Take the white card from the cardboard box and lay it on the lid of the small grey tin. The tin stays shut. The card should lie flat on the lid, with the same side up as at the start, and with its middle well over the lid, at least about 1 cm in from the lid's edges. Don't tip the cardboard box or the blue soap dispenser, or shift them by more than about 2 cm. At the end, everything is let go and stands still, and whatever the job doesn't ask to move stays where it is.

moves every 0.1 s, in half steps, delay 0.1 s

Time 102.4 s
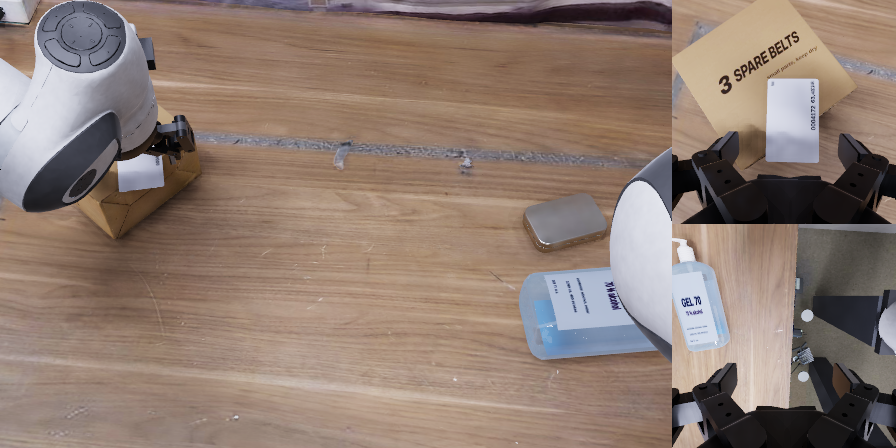C554 R566646324500600497494497400085e558559208 L438694410489592536598504519085e432567300

L502524530
L502516528
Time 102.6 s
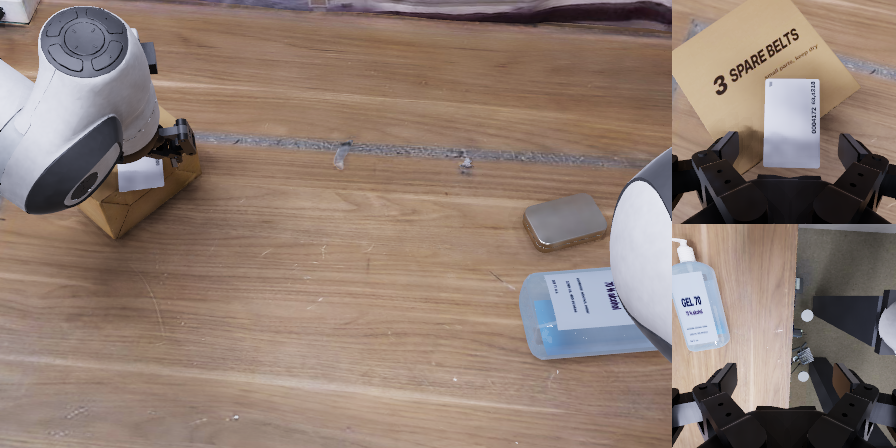C554 R566646324500600497494497400085e558559208 L438696411489593536598504519085e433568302

L502512526
L500512524
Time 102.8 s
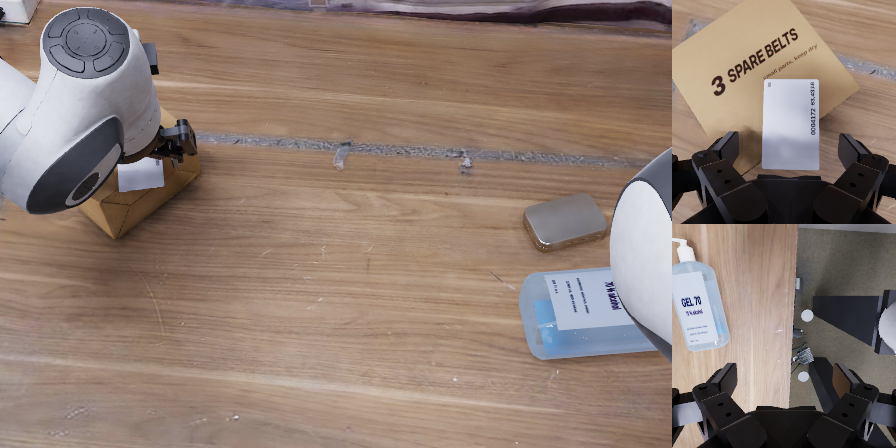C554 R566646324500600497494497400085e558559208 L438696411489593536598504519085e433569302

L500512522
L500514520
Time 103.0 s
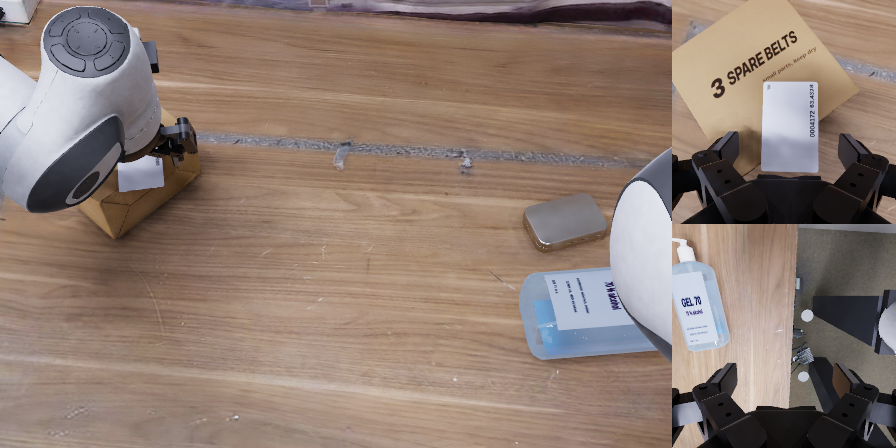C554 R566646324500600497494497400085e558559208 L438696412489592537598504519085e433569303

L501512514
L501508510
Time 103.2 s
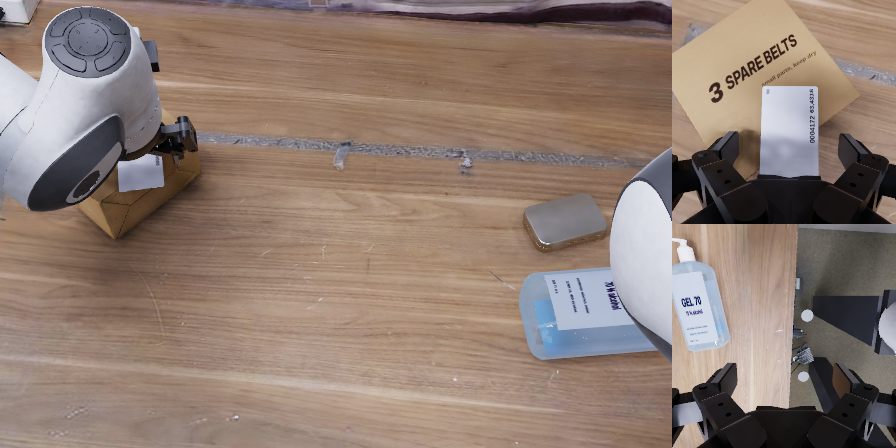C554 R566646324500600497494497400085e558559208 L438697413489592537598504519085e433570304

L500502504
hold
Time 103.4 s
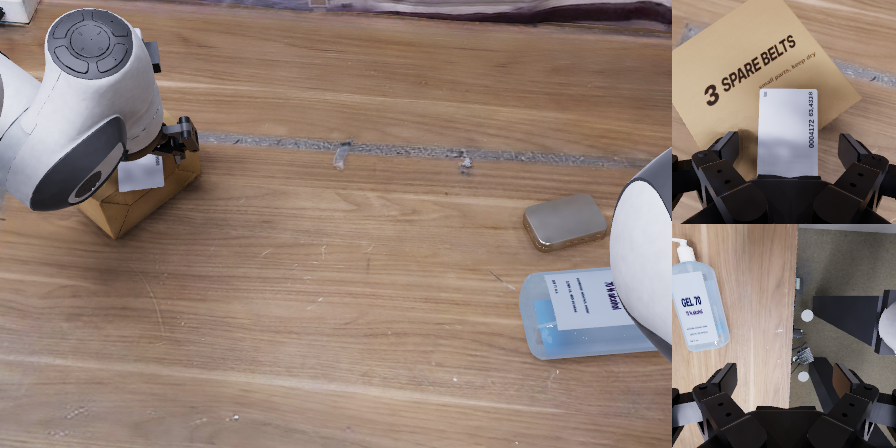C554 R566646324500600497494497400085e558559208 L438698414489592537598504519085e433571305

L500494498
L500494496
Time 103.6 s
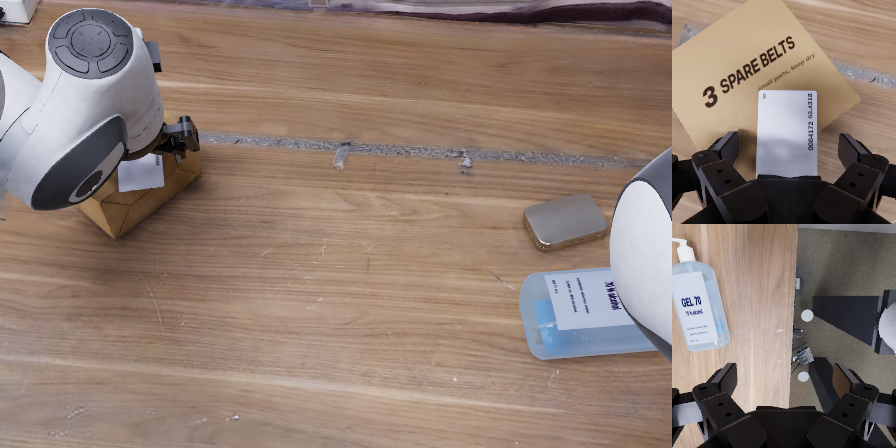C554 R566646324500600497494497400085e558559208 L438698415489592538598504519085e433571305

L500496496
L500496494
L500496494
L500496494
L500496494
L500496494
L500496494
L500496494
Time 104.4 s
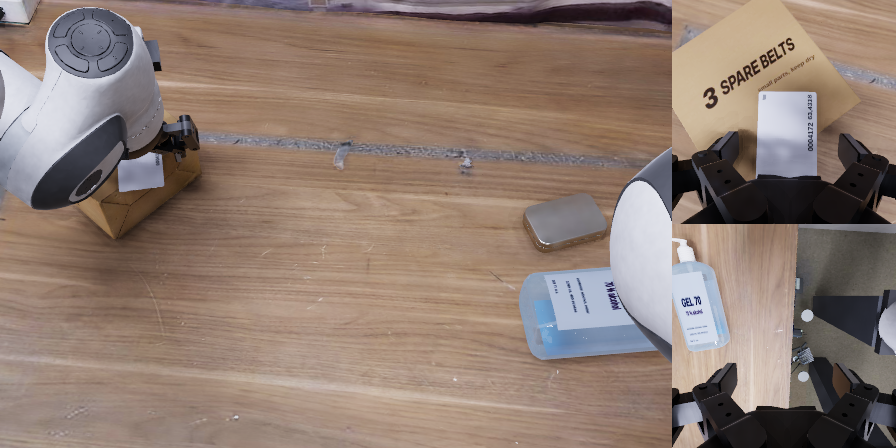C554 R566646324500600497494497400085e558559208 L438698415489592538598504519085e433571305

L500498494
L500500494
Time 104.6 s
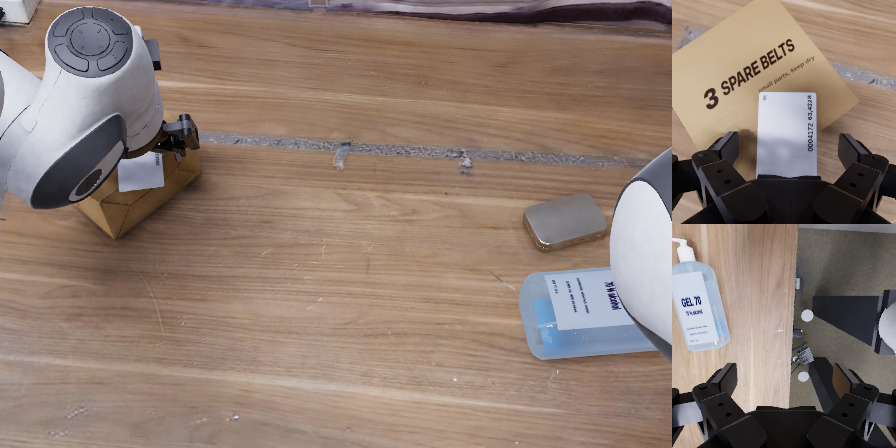C554 R566646324500600497494497400085e558559208 L438698415489592538598504519085e433571305

L500500496
hold
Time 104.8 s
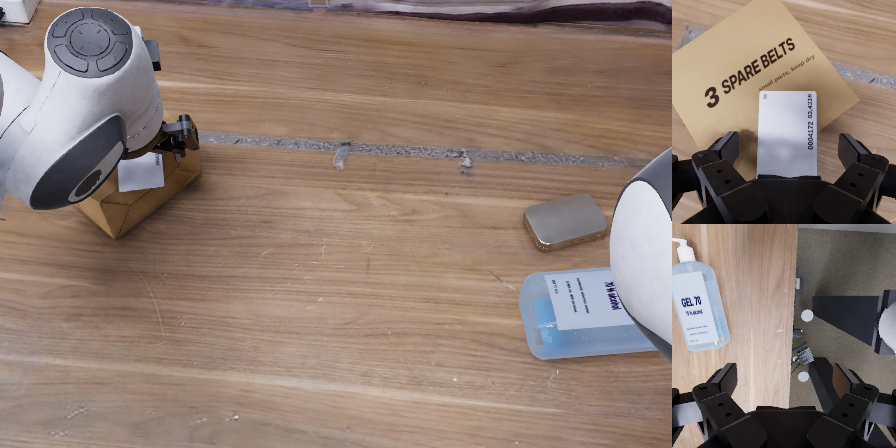C554 R566646324500600497494497400085e558559208 L438698414489592538598504519085e433571305

hold
hold
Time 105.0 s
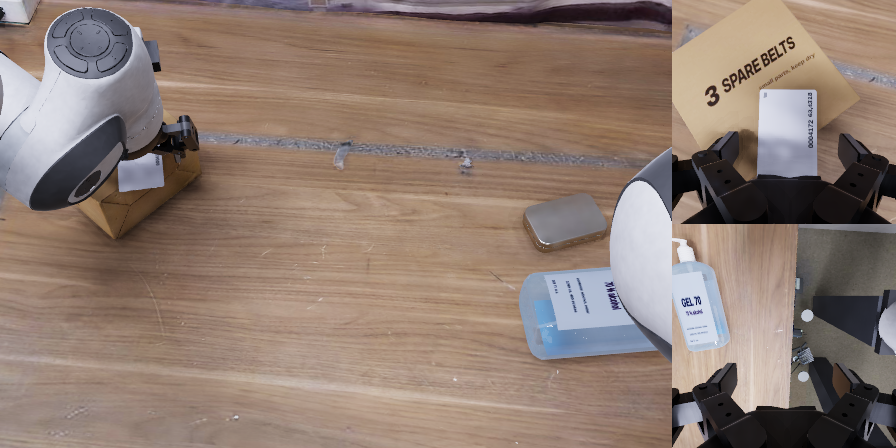C554 R566646324500600497494497400085e558559208 L438698414489592538598504519085e433571305

hold
L500502500500498500460
L500504500500498500460
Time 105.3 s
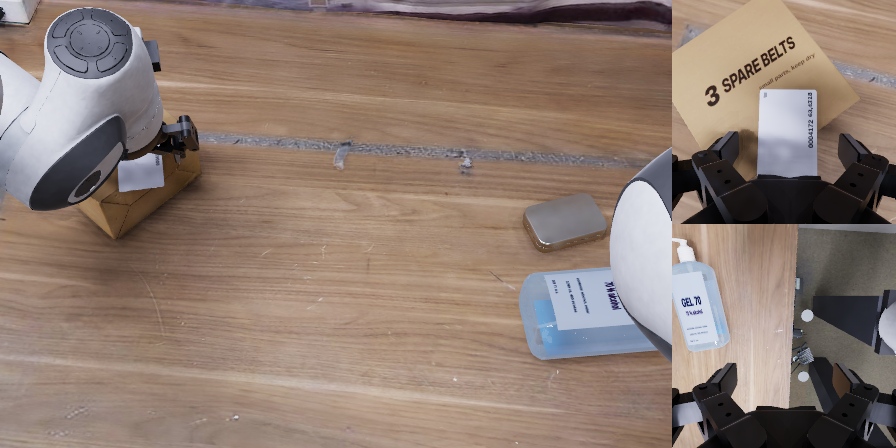C554 R566646324500600497494497400085e558559208 L438698414489592538598504519083e433571305

L500504500500498500460
L500504500500500500460
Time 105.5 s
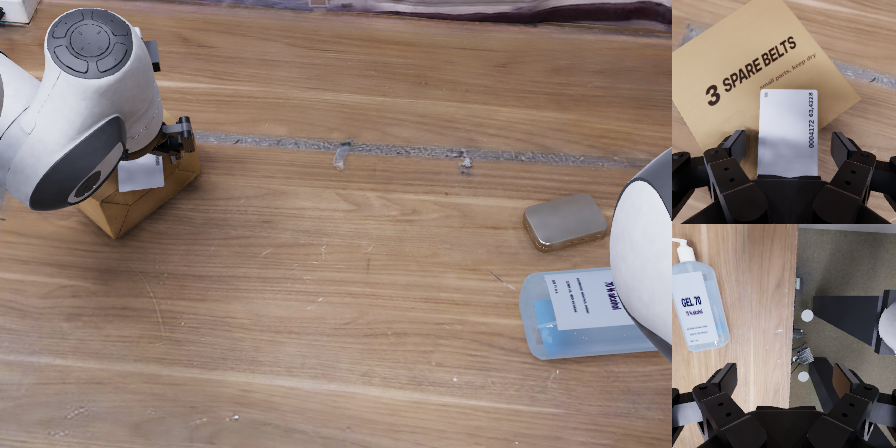C554 R566646324500600497494497400085e558559208 L438698414489592538598504519068e433571305

L500504500500500500460
L502506500500500500460
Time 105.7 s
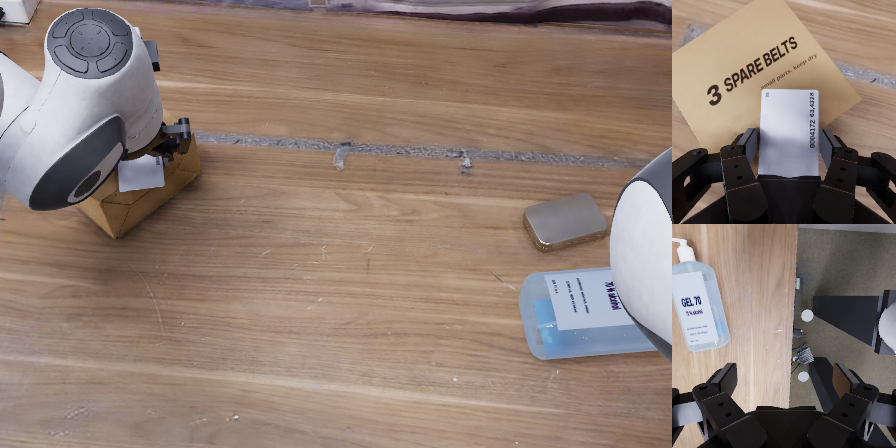C554 R566646324500600497494497400085e558559208 L438697414489592538598504520052e433570305

L502510500498500500460
L502508502498500500460
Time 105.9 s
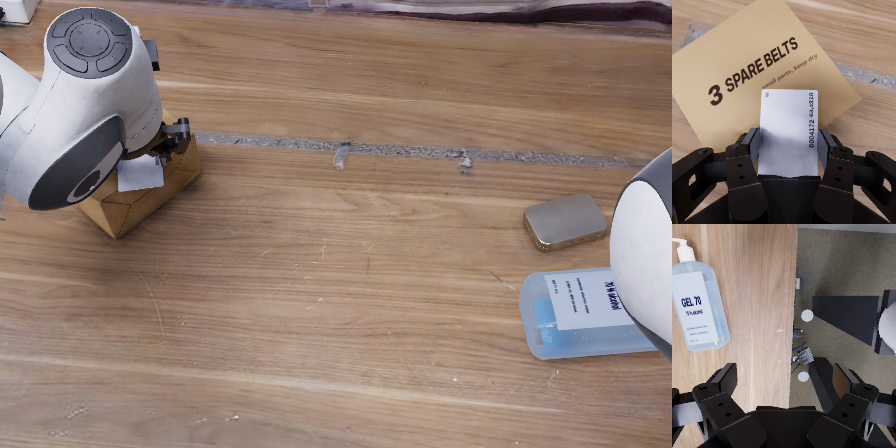C554 R566646324500600497494497400085e558559208 L438697414489592538598504520050e433570304

L502508502500500500460
L502508502
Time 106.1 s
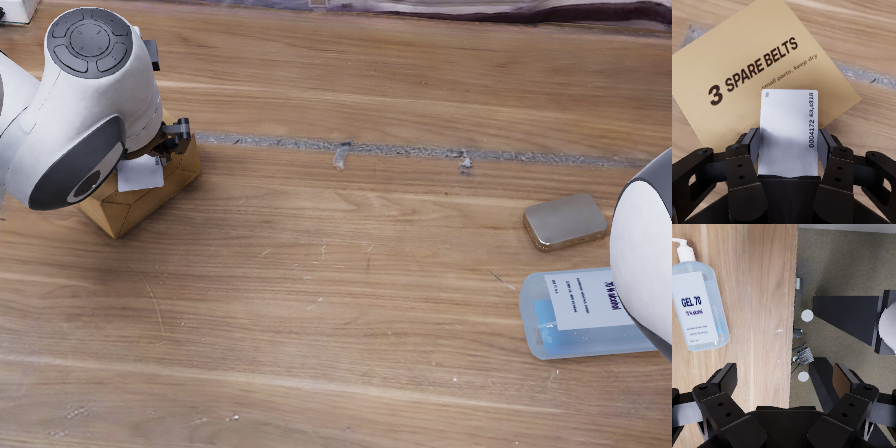C554 R566646324500600497494497400085e558559208 L438697414489592538598504520050e433570304

L502508502
L502508502
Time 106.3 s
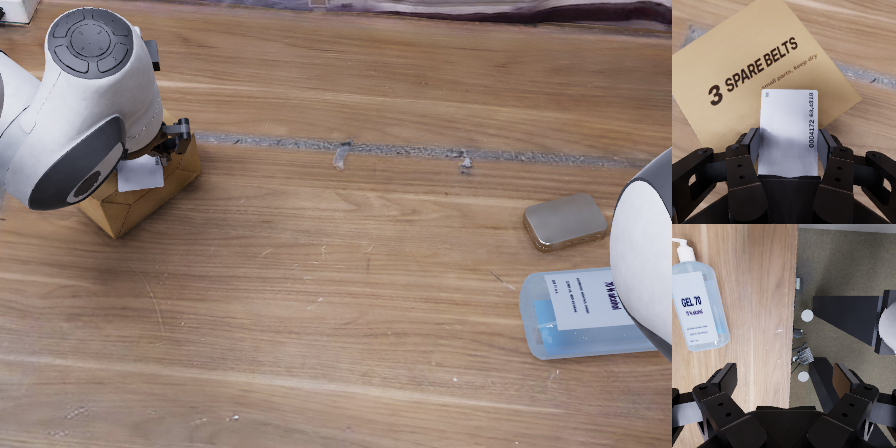C554 R566646324500600497494497400085e558559208 L438697414489592538598504519050e433570304

L502508502
L502484500
L504462500
L530432498498502498490
L556402493
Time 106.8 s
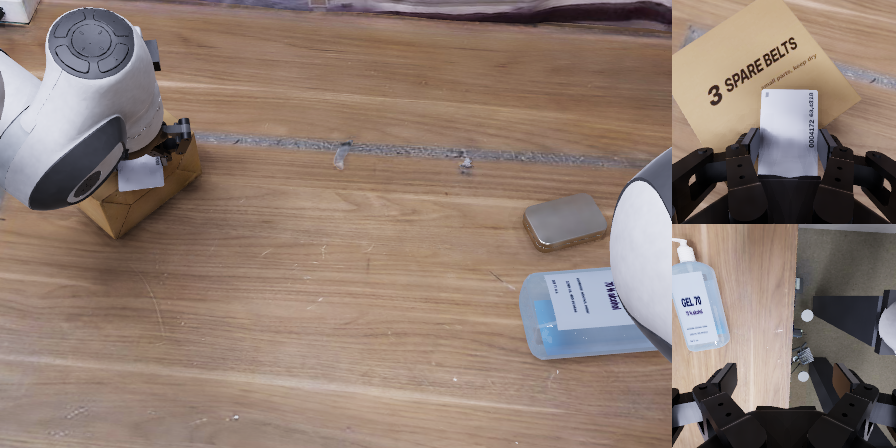C554 R566646324500600497494497400085e558559208 L438697414489592538598504520050e433570304

L599394486498506500490
L631398479500510502490
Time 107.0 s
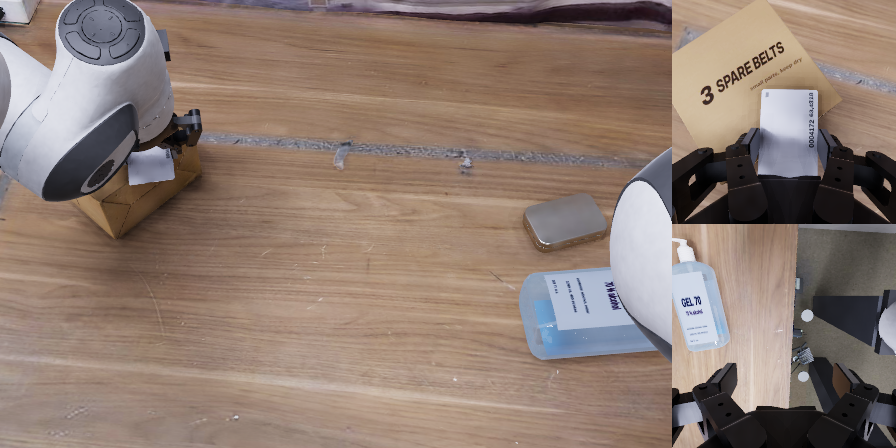C554 R566646324500600497494497400085e558559208 L443692414490592538598503520050e435568302

L656424471500510502490
L670448466498508500490
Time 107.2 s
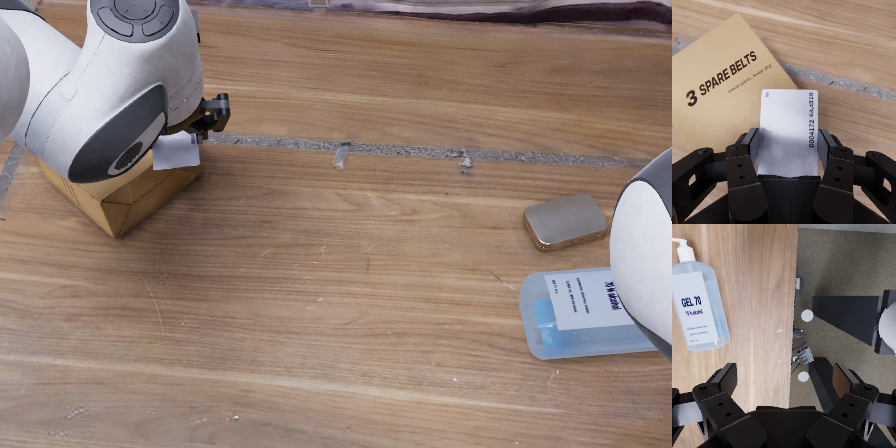C554 R566646324500600497494497400085e558559208 L453686414490592539599503517050e437566299

L672468464498508500490
L668478468498508500490
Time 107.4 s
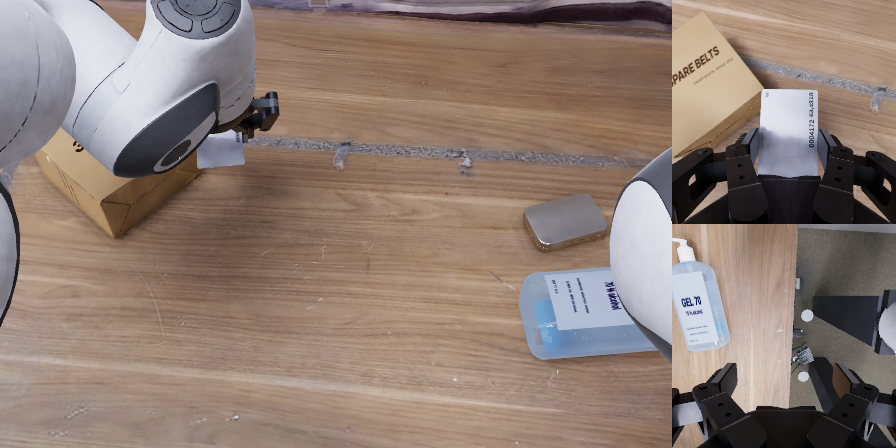C554 R566646324500600497494497400085e558559208 L467683411492592539599503514050e441565296

L663482477498508502490
L661486485500508502490
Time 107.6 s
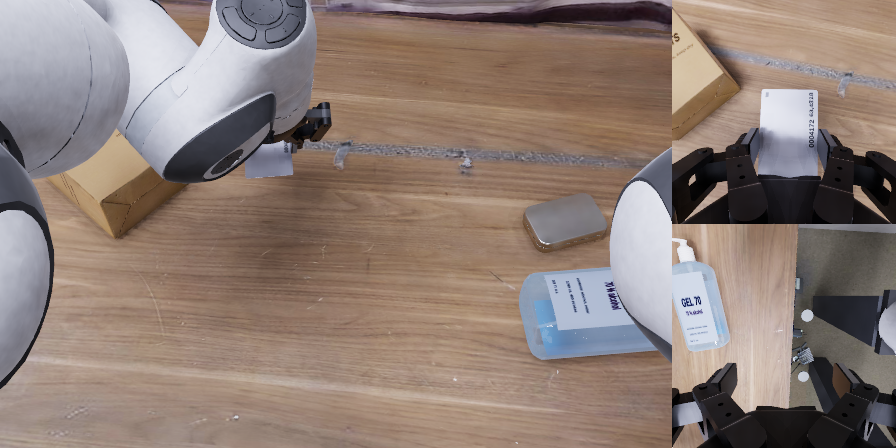C554 R566646324500600497494497400085e558559208 L481683407493592538599502511050e445565296

L664494490500508502490
L668502494502508502490
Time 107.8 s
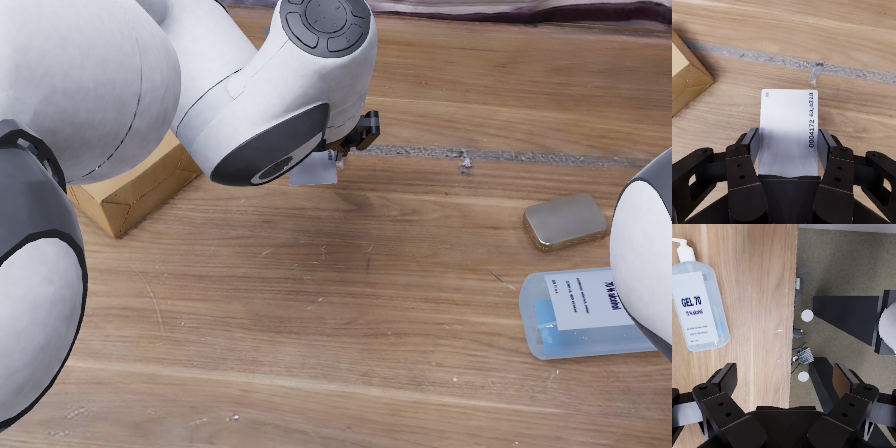C554 R566646324500600497494497400085e558559208 L494682404494592538600503509050e449565296

L670508496500508502490
L672512498500508502490
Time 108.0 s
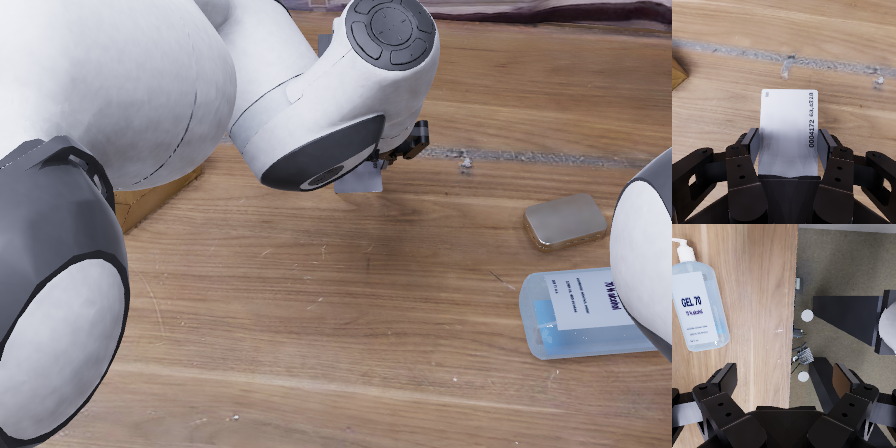C554 R566646324500600497494497400085e558559208 L507683402495592538600503506050e454567297

L675516500500508502490
L675518502502508502490
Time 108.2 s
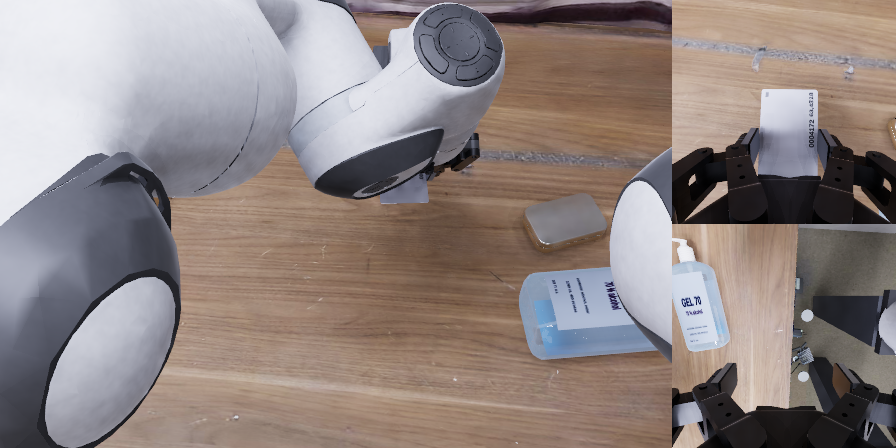C554 R566646324500600497494497400085e558559208 L520685400496592538600503504050e459570298

L665522506502506502490
L655524509502506502490
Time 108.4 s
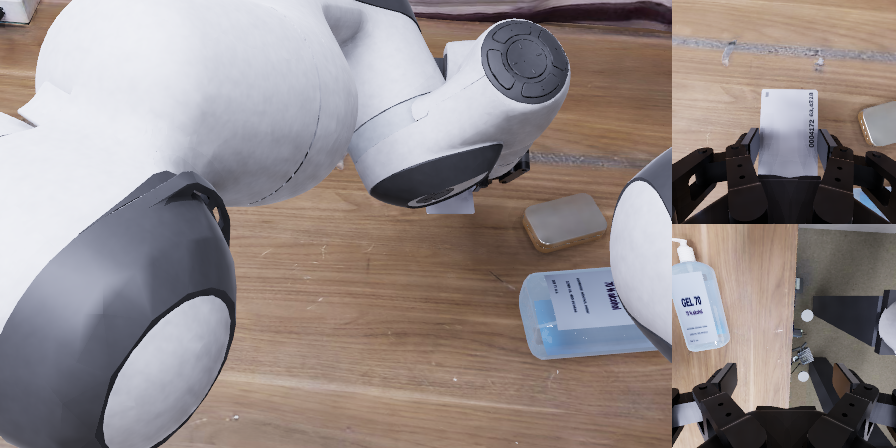C554 R566646324500600497494497400085e558559208 L533687397497592538600503501050e464574300

L630524513
L610524519
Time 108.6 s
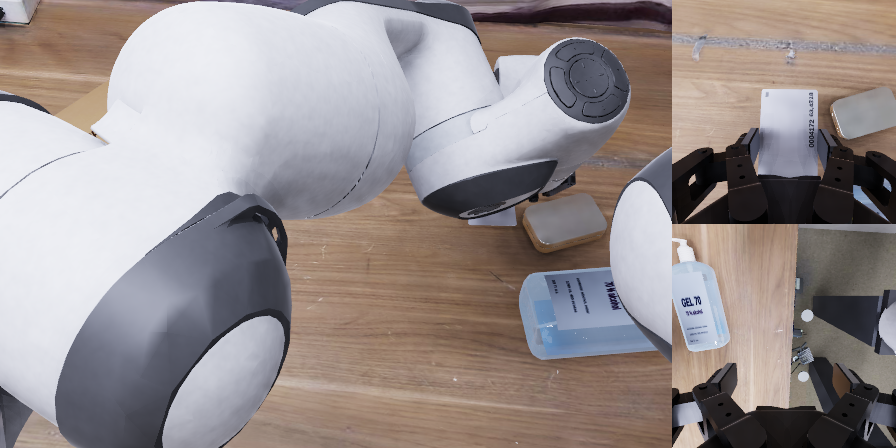C554 R566646324500600497494497400085e558559208 L544690396497592538600503500050e470578302

L578518524
L558510527
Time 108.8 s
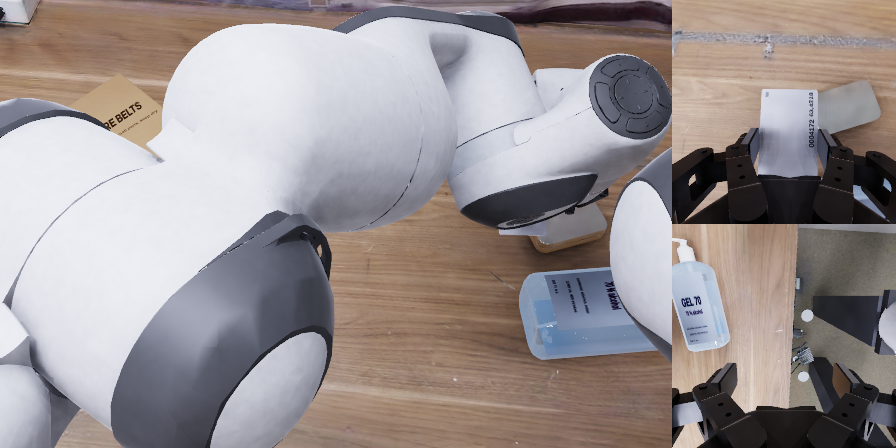C554 R566646324500600497494497400085e558559208 L553693395497592538600504499050e474582303

L536500527
L522494526
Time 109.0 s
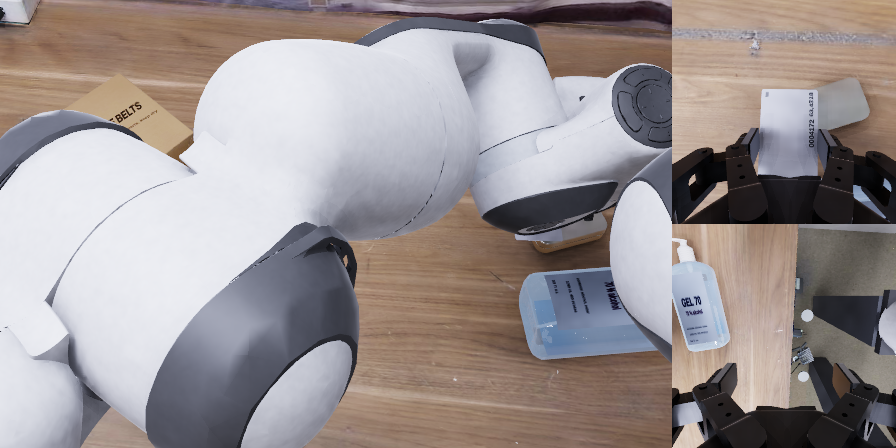C554 R566646324500600497494497400085e558559208 L557695395497592538600503499050e477586305

L512486523
L508484521
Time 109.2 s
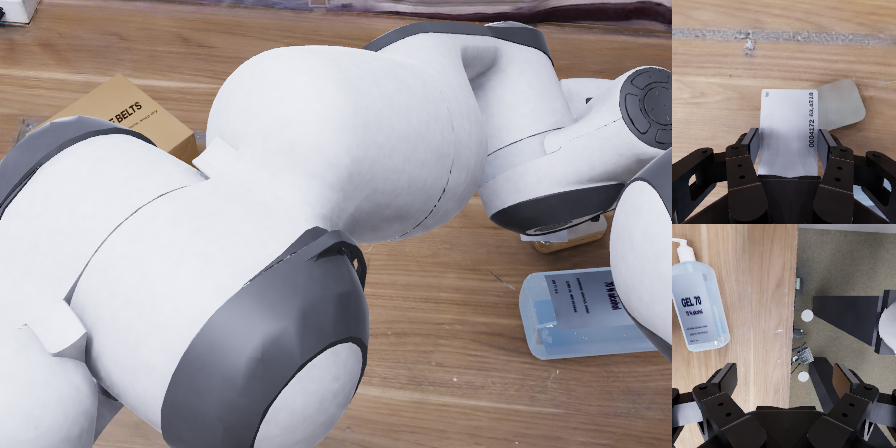C554 R566646324500600497494497400085e558559208 L558696396497592538600503499050e478587305

L505482518
L503480516
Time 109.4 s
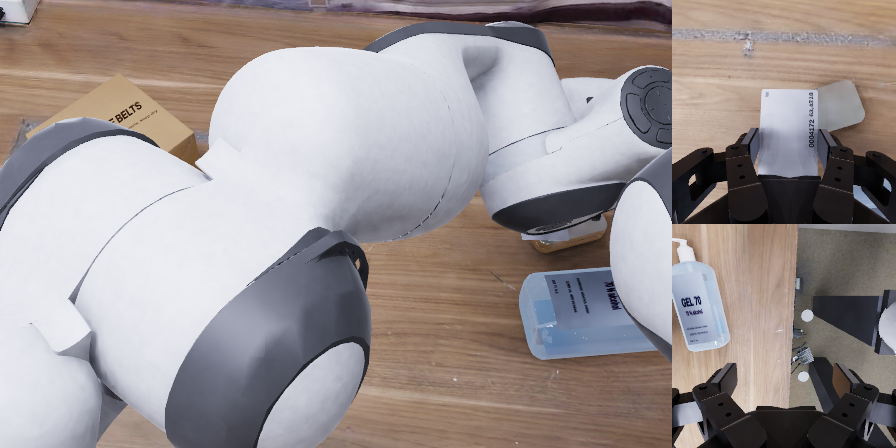C554 R566646324500600497494497400085e558559208 L558696396497592538600503499050e478588306

L503480516
L503482516
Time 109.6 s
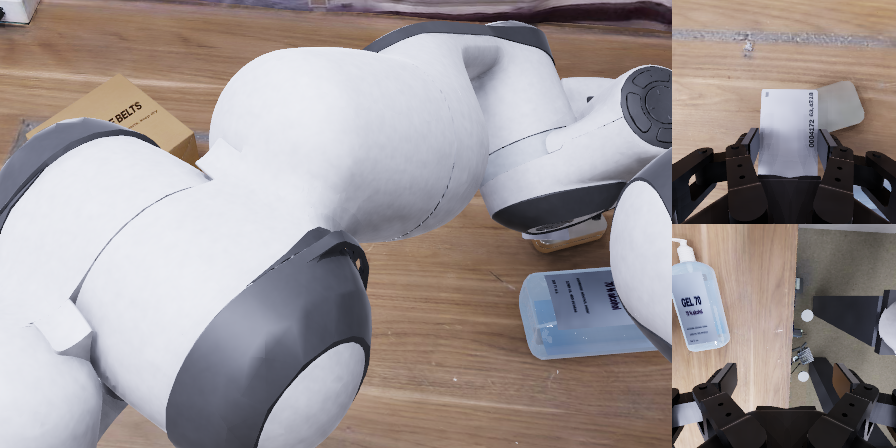C554 R566646324500600497494497400085e558559208 L558696396497592538600503499050e478588306

L503484514
L503490508
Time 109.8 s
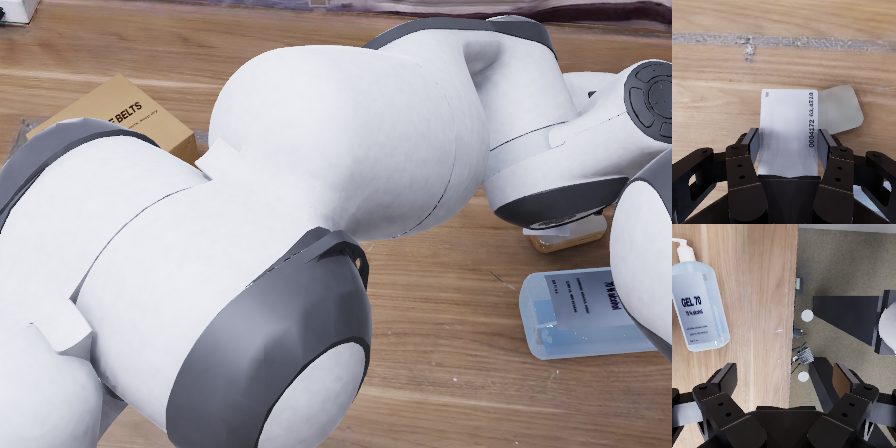C554 R566646324500600497494497400085e558559208 L559694397497592539600504500050e478588306

L502496504
hold
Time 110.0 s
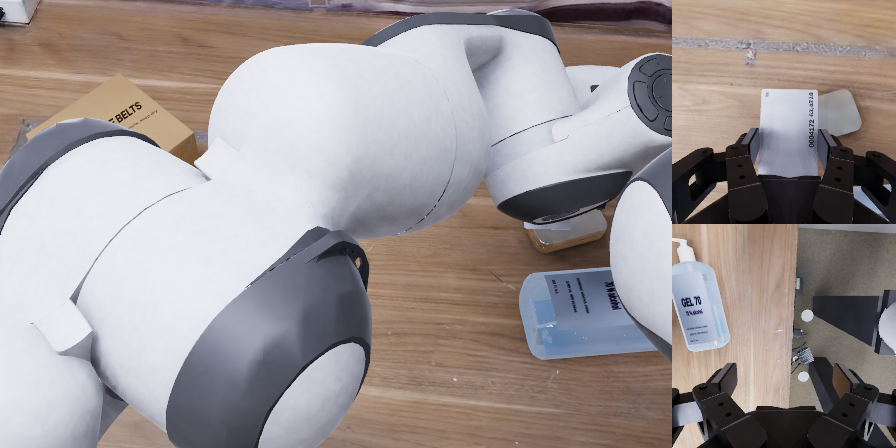C554 R566646324500600497494497400085e558559208 L559693398497592539600504500050e478588306

hold
hold
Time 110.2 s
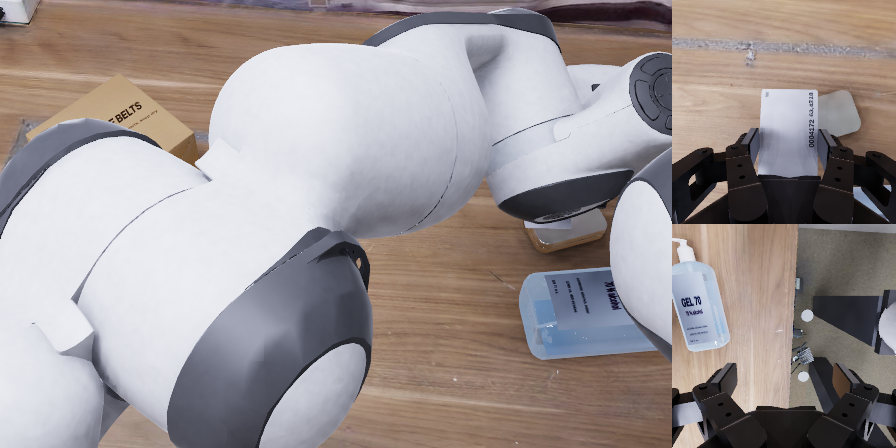C554 R566646324500600497494497400085e558559208 L559693398496592539600504500050e478588306

hold
hold
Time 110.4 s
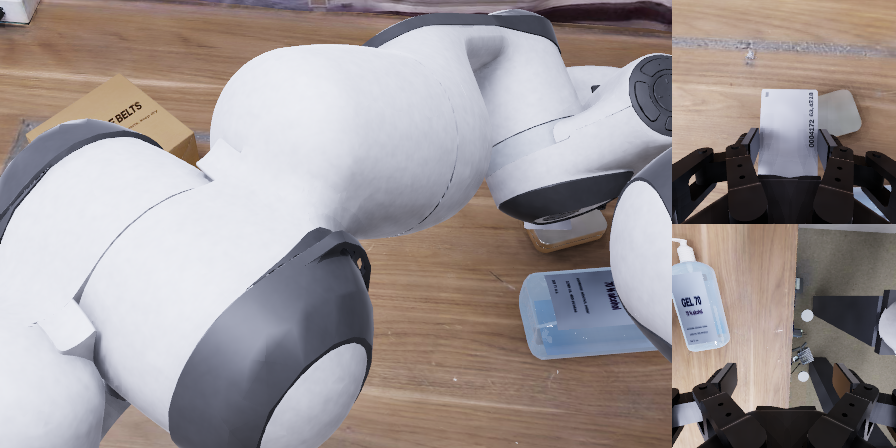C554 R566646324500600497494497400085e558559208 L559694398496592539600504500050e478588306

hold
hold
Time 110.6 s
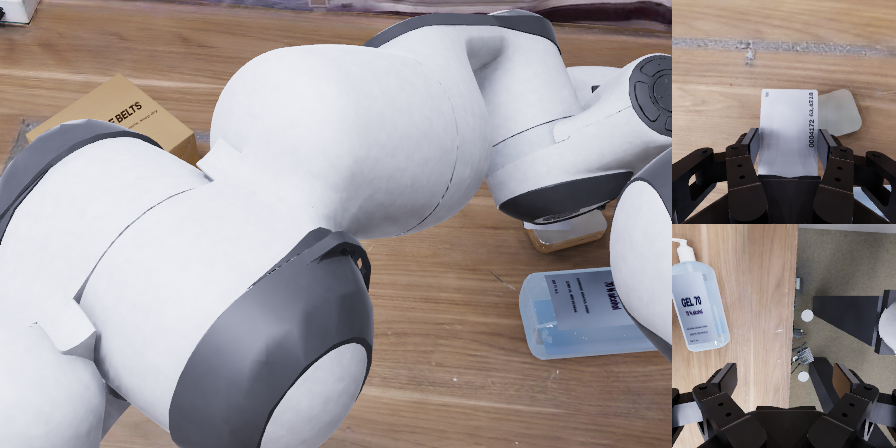C554 R566646324500600497494497400085e558559208 L559694398496592539600504500050e478588306

hold
hold
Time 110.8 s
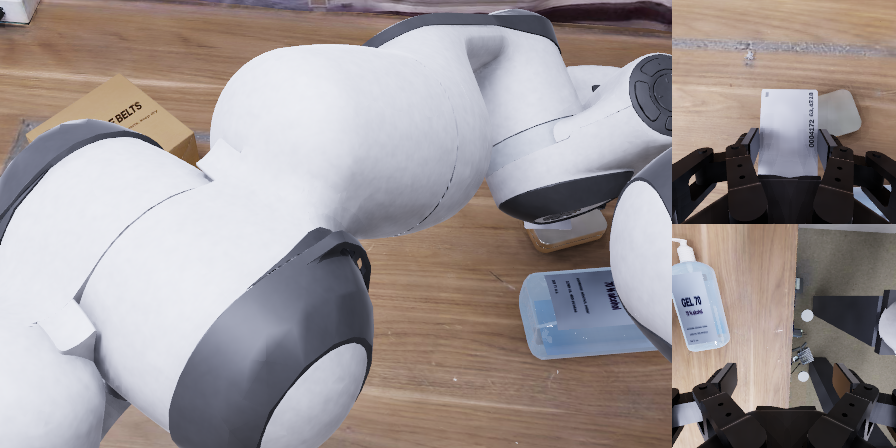C554 R566646324500600497494497400085e558559208 L559694398496592539600504499050e478588306

L517502509
L534506517
L555520530
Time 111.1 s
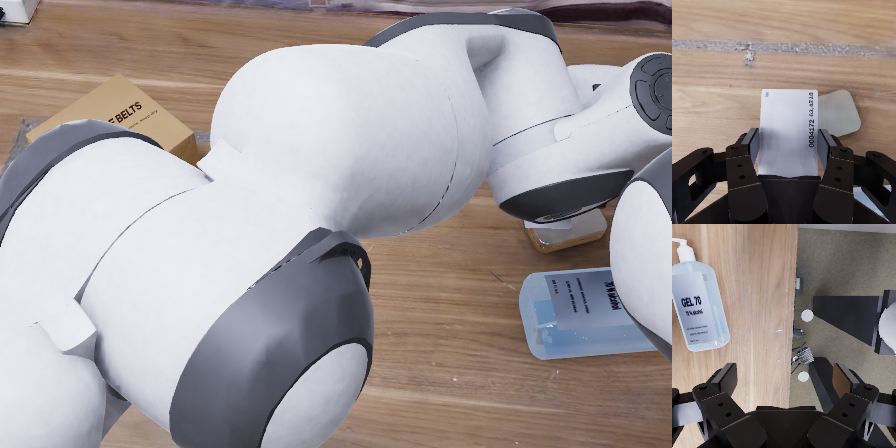C554 R566646324500600497494497400085e558559208 L559693399496592540600504499050e479589306

L571536536
L571562534
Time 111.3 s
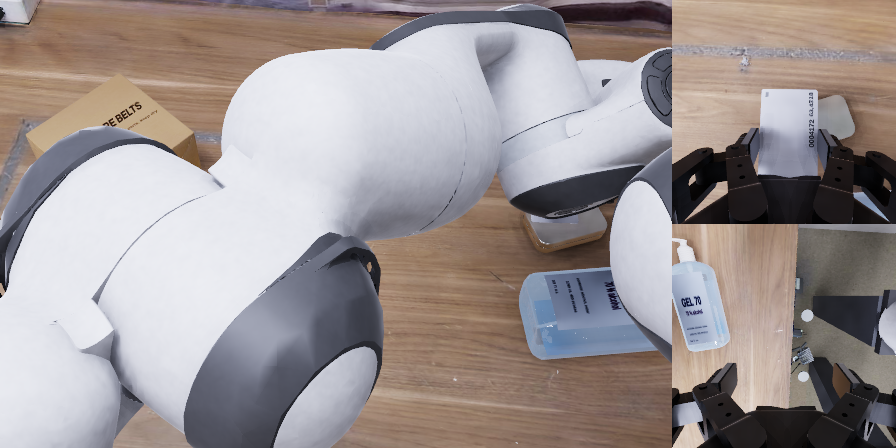C554 R566646324500600497494497400085e558559208 L562694401496591540600505499050e480592307

L567582531
L548582524
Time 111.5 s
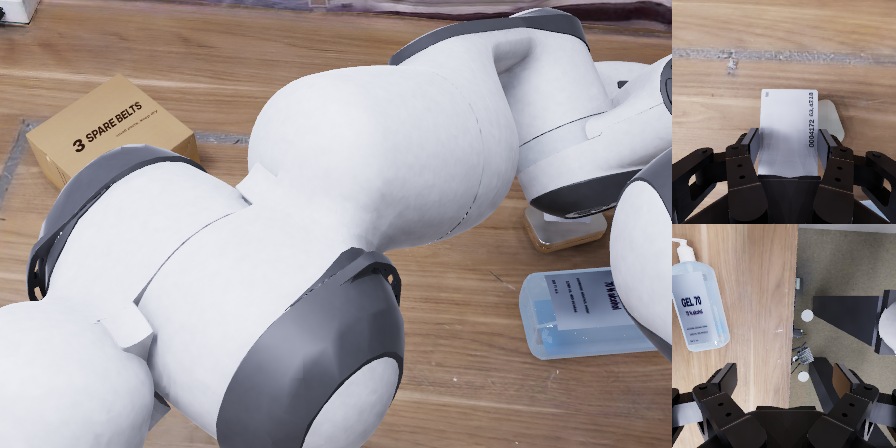C554 R566646324500600497494497400085e558559208 L568699403496591540600505499050e484599309

L532570519
L519550514
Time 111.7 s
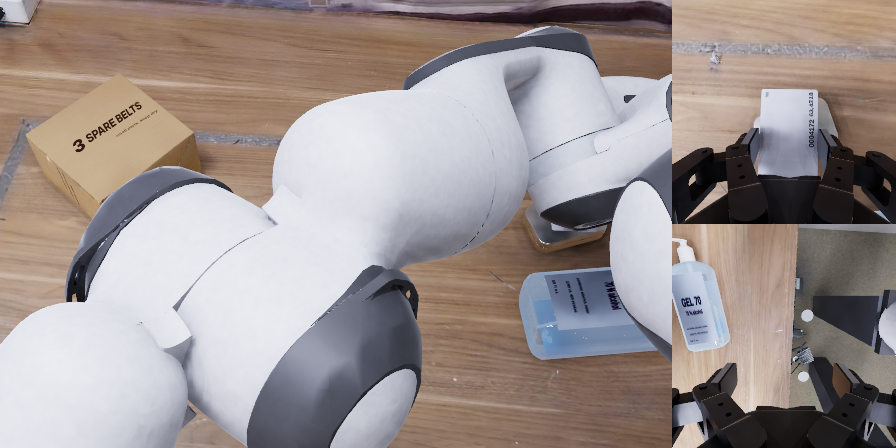C554 R566646324500600497494497400085e558559208 L570704404496592540600505499050e486604310

L513532513
L511520509
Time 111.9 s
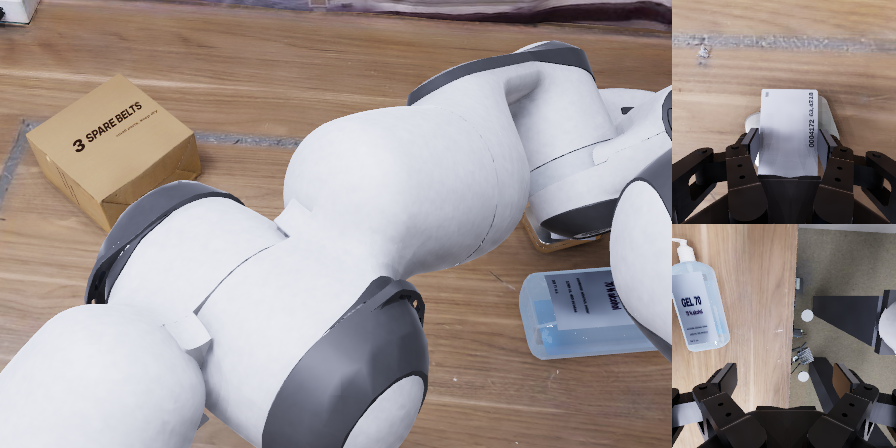C554 R566646324500600497494497400085e558559208 L570708404496592539600505499050e487608311

L511516507
L508516505
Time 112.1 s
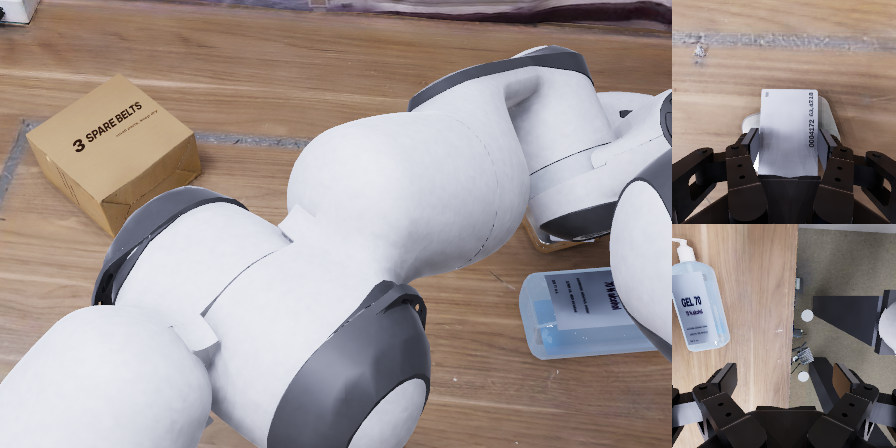C554 R566646324500600497494497400085e558559208 L571710405496592539600505499050e487610311

L508516503
L508514503
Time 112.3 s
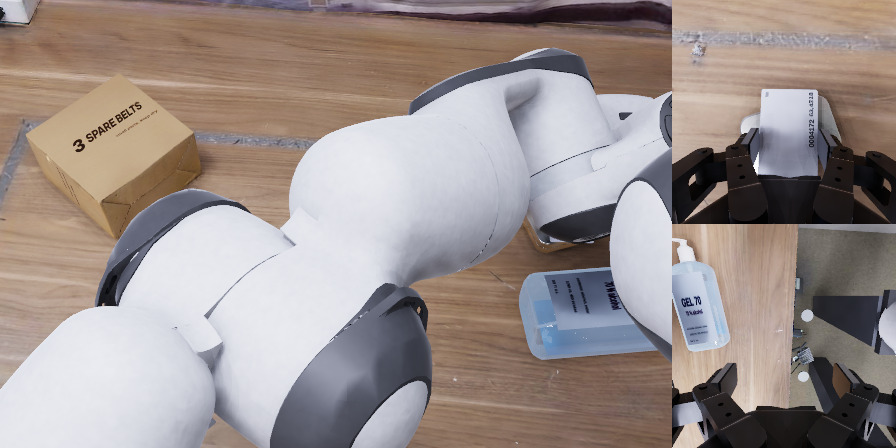C554 R566646324500600497494497400085e558559208 L571711405495592539600505499050e488611311

L508514503
L510508503
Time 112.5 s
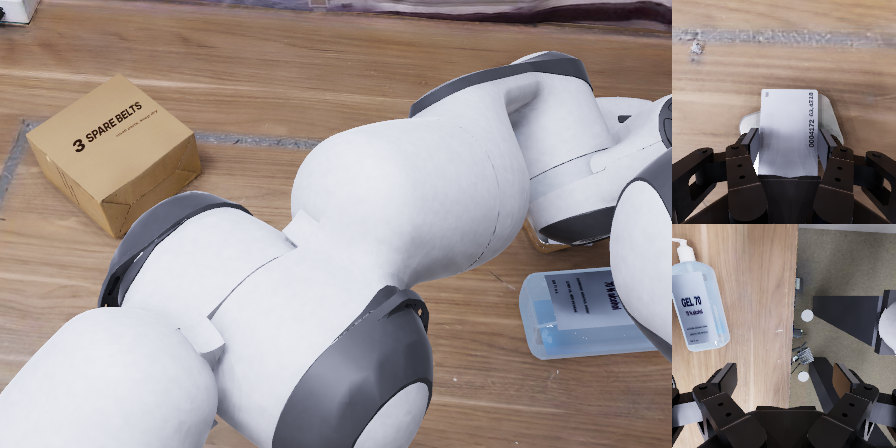C554 R566646324500600497494497400085e558559208 L571712405495592539600506499050e488611311

L510506503
L508504503
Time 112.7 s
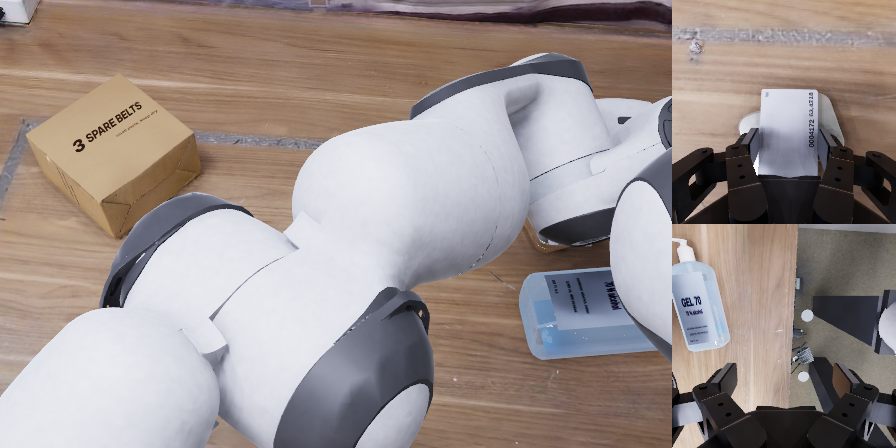C554 R566646324500600497494497400085e558559208 L571712405495592539600506499050e488612311

L508504503
L508504503
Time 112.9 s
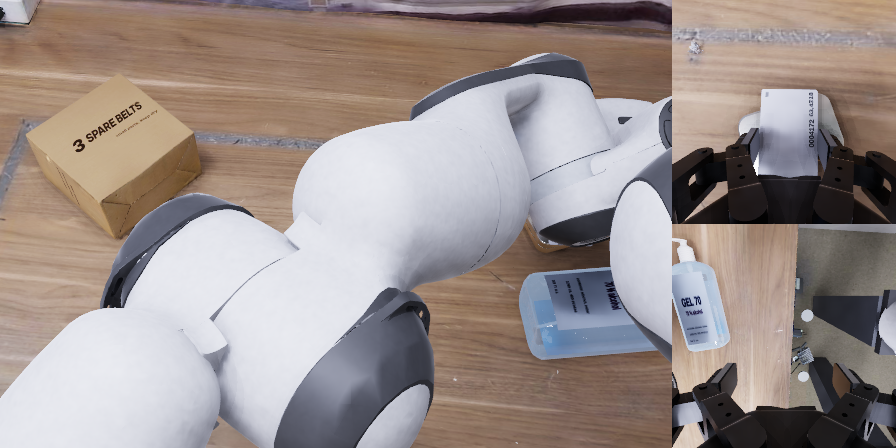C554 R566646324500600497494497400085e558559208 L571712405495592539600506499050e488612311

L508504503
L506504501
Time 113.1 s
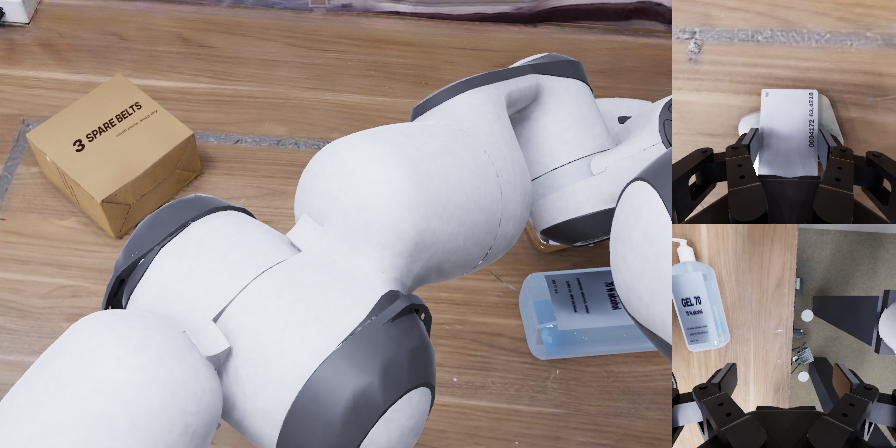C554 R566646324500600497494497400085e558559208 L571712405496592539600505500050e488612311

L504504500
hold
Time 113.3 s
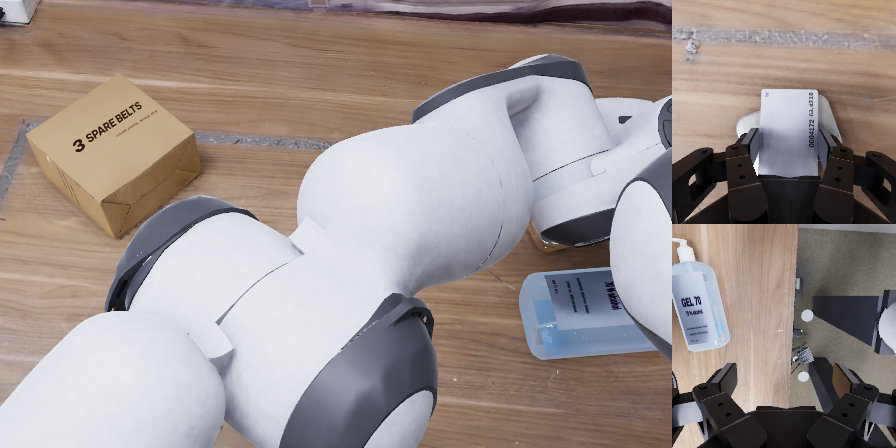C554 R566646324500600497494497400085e558559208 L572712405496592539600504500050e489612311

hold
hold
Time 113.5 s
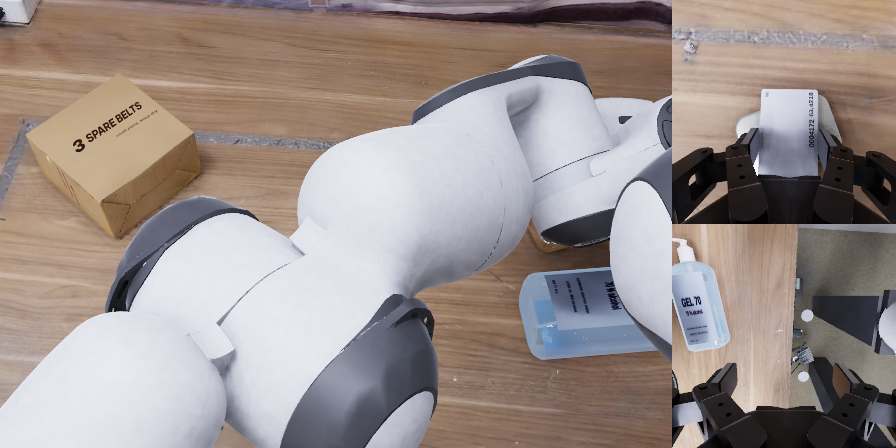C554 R566646324500600497494497400085e558559208 L572712405497592539600504499050e489612311

hold
L500502498498502500535
